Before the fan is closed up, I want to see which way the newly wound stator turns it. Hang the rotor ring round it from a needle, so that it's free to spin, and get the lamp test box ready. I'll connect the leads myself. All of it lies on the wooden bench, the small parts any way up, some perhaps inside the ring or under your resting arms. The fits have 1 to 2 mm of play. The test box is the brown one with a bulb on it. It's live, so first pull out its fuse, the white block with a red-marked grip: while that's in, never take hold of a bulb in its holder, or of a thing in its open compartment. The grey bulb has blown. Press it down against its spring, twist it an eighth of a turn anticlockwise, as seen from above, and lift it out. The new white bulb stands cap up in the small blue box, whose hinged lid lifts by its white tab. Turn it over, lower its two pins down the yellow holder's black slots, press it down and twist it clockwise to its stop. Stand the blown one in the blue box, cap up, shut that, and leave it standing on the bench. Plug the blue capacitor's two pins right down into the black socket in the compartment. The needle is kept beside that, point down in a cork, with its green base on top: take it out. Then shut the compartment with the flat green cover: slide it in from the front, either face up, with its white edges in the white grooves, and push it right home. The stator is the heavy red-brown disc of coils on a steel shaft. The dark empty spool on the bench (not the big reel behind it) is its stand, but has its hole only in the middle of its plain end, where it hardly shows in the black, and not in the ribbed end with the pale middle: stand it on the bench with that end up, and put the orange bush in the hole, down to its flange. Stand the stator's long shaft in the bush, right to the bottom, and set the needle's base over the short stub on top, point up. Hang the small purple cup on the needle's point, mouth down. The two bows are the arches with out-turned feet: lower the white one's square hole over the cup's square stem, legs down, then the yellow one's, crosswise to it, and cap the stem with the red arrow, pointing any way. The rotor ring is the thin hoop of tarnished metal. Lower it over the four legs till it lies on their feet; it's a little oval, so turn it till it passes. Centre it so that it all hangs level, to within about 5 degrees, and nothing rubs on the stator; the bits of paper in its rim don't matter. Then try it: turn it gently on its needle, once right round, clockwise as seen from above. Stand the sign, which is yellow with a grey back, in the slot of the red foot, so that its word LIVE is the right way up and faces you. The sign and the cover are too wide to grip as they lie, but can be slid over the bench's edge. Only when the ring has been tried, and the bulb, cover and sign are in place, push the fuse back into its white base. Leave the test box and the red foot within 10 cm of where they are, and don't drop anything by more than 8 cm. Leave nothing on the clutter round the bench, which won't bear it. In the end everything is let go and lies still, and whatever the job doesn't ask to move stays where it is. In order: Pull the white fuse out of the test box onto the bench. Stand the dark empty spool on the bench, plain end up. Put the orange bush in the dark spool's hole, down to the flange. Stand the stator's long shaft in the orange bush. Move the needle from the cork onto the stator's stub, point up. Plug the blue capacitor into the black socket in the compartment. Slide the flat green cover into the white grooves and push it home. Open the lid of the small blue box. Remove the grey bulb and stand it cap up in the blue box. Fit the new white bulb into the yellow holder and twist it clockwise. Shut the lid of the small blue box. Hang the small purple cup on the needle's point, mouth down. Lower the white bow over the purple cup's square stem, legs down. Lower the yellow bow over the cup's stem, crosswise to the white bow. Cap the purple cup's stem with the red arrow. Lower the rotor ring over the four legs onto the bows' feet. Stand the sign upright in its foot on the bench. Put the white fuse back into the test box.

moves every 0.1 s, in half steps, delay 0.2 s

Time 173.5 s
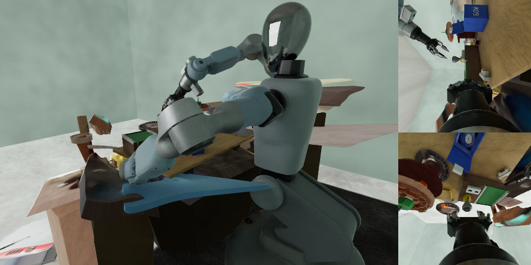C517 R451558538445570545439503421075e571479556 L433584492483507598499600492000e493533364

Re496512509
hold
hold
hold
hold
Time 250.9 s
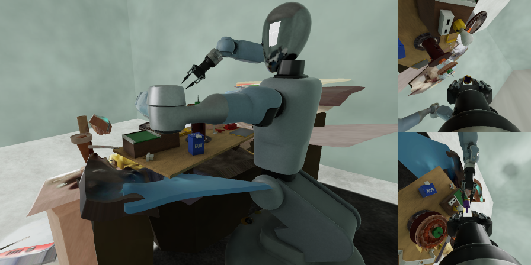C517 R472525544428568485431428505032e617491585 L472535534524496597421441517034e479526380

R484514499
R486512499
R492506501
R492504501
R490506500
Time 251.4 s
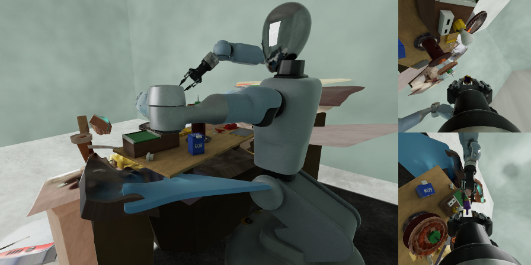C517 R469528543429568484430428505032e614492585 L472535534524496597421441517034e479526380

R490508500
R489508502
R489506502
R494504501
hold
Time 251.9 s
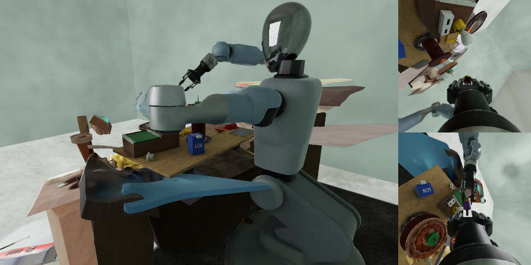C517 R467529543429568484430428505032e613492585 L472535534524496597421441517034e479526380

R498500502500502500468
R498500502500502500468
R498500500500500500479
R500500500500500500491
R500500500500500500491
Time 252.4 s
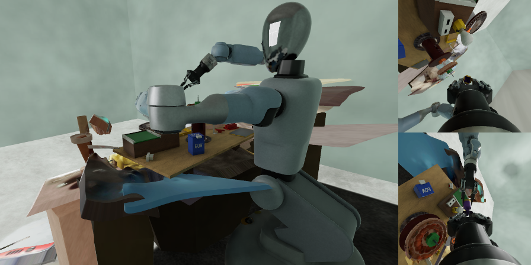C517 R467530543429568485430428505010e612492585 L472535534523496597421441517034e479526380

R500500500500500500491
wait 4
L500500500502502500518
L500500500502502500518
L500500502500500500516
L498500502500498500505
hold
hold
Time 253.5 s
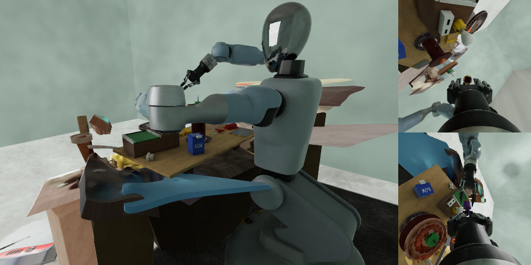C517 R467530543429568485430428505010e612492585 L472535534524496597421440517051e480526380

hold
R505494507509500498491 L493498482
R510488512518498493491 L488500465
R513480517525496488491 L482498444
R514478521531496485491 L480498433
R508482514520498491491 L486496457
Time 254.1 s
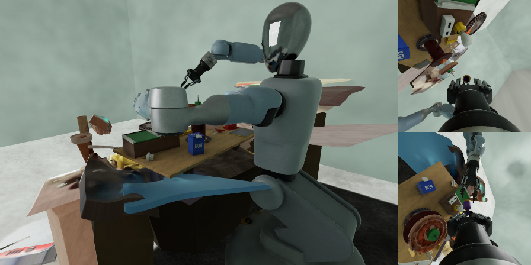C517 R469528544433573491426432496010e611488583 L470535528524496597422440517051e482527376

R506484511518498493491 L481474470504496501500
R513488519525498488491 L478454467508496503500
R508484510520496491491 L475456469508496503500
R508486510518498493491 L478450476508494503500
R511492516520500491491 L476438477509492504500
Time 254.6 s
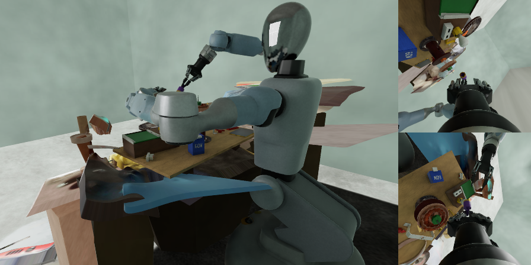C517 R472525547440580506421442480010e608478576 L465529518522493597422439513051e488530369

R510488510522496490491 L474428475511492506500
R504492509513498494491 L483456485508496503500
R508490512520500493491 L483456485506496503500
R517490519529500487491 L479448482508494503500
R521488516534498484491 L483456485508494503500
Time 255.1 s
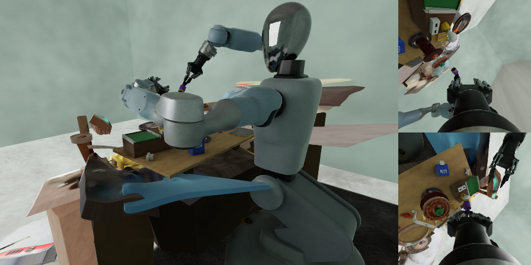C517 R475523550447582520417454470010e606472569 L460516513517487598423436505051e490531366

R524488525534500484491 L493484495
R528492526532500482491 L498496500
R530492526532502482491e495454440
R535494531532504482491e502452435
R540494534534504482491
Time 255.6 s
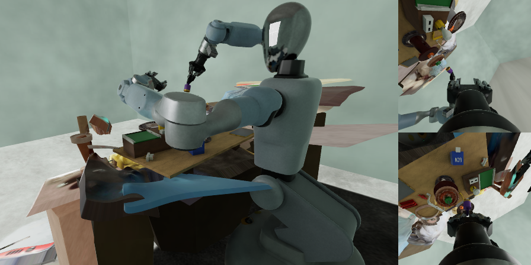C517 R480523555459581542412476460010e604464560 L459513512516485598424435502051e491531366

R526498523520502490491
R521502516514500490491
R527502521518500489491e511476461
R525504517518500489491e511472453
R524502515516500493491
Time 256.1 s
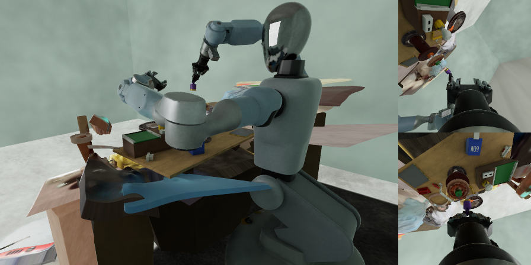C517 R487523561468575558409494458010e604457551 L459513512516485598424435502051e491531366

R516508513509500496491
R509512508
R505512505502500498491e502490480
R506512503503500496491e502488476
R508510503
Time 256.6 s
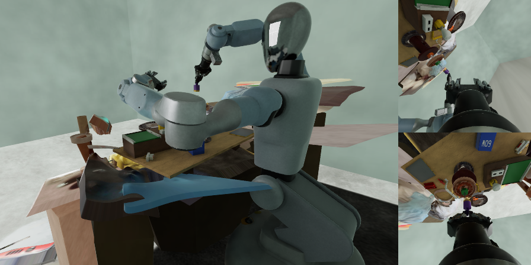C517 R491525563471571564409501458010e605454545 L459513512516485598424435502051e491531366

R505512505504500499491
R505510505
R504506501
hold
hold
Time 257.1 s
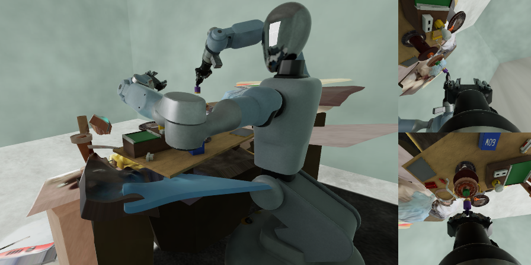C517 R492527564472570565409503458010e605453543 L459513512516485598424435502051e491531366

hold
R502504502
R502508502
R504510503
R504512503
R502510502
R502510502
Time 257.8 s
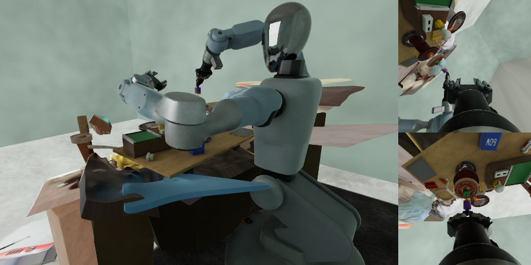C517 R492528564471570566409503458010e605453543 L459513512516485598424435502051e491531366

R500512500
R502514500e493498495
R502510500
R502508500
R500510500
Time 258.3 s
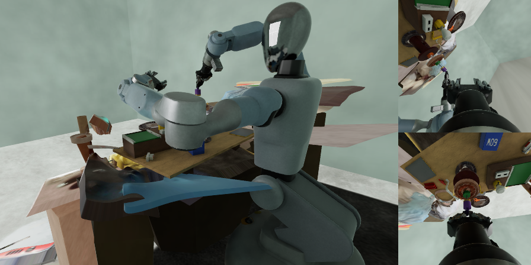C517 R492530564471570566409503458010e605453543 L459513512516485598424435502051e491531366

R500514500
R500512500
R500512500
R500512500
R502514500
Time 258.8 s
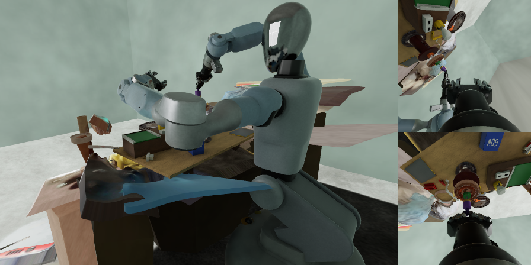C517 R492532564471570566409502458010e605453542 L459513512516485598424435502051e491531366

R502510500
R500510500
R500512502
R500516500
R502512500
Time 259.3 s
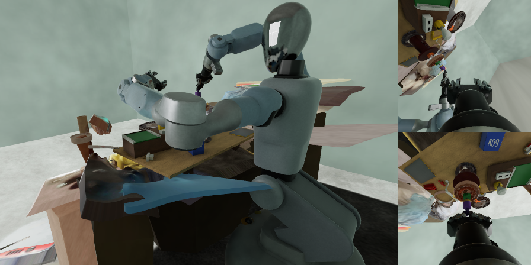C517 R492534564471570566409502458010e604453543 L459513512516485598424435502051e491531366

R500510500
R500510502e490508512
R500508500e490508510
R502506498
hold
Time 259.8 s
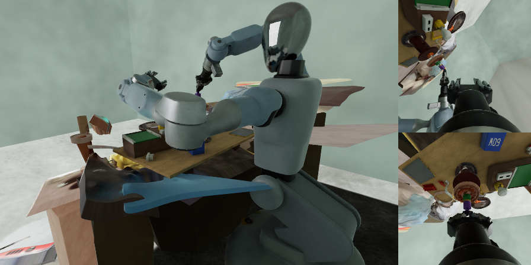C517 R492536564471570566409503458010e603454544 L459513512516485598424435502051e491531366

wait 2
R500502500500500498526
R500502500500500498526
R498500500500500498522
R500500500500500500507
hold
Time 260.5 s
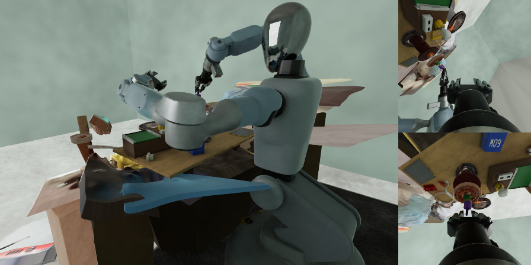C517 R492537564472570566409503458035e603454544 L459513512516485598424435502051e491531366

hold
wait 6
R506488489
R510476477
R517458464
R520450457
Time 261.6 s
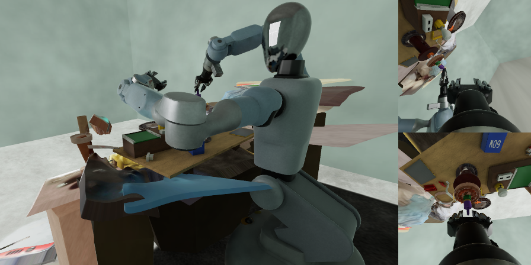C517 R494534561472570566409504458035e606454544 L459513512516485598424435502051e491531366

R532462490500492502509
R546478527499486504509
R549506552497484504506e594514542
R541524552498482502500e585522544
R541532554498484502500
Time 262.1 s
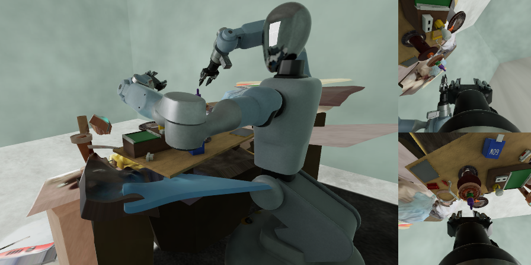C517 R502528564463570561414500448043e620455549 L459513512516485598424435502051e491531366

R531542551496482501500
R524552547496480499500
R520558546498480498500
R518562544498482498500
R517564542498484498500
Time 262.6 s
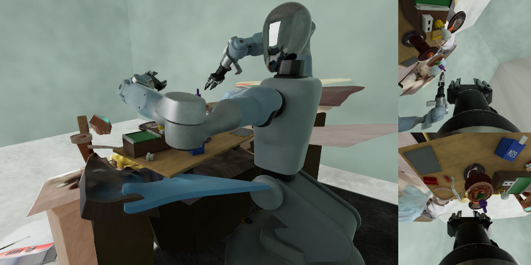C517 R508538576452570553425499434043e636465561 L459513512516485598424435502051e491531366

R515564539499486496500
R515566537499486496500
R515566537500486498500e529556540
R518566536498488498500
R517568528499488496500
